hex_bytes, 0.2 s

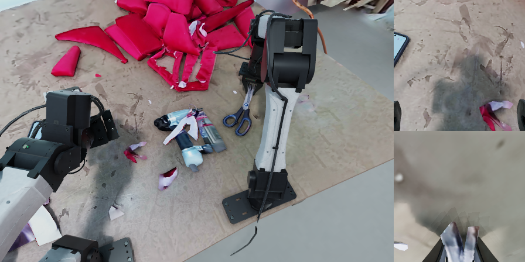R 188 691 583, -4 99 -13, 94 -1 -33, 23. L -269 518 322, -26 69 68, 93 0 36, 98. Camera 709, 0 86 52, 100 0 0

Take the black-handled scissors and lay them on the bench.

8067FC8067FC80980288480080080080080080000A
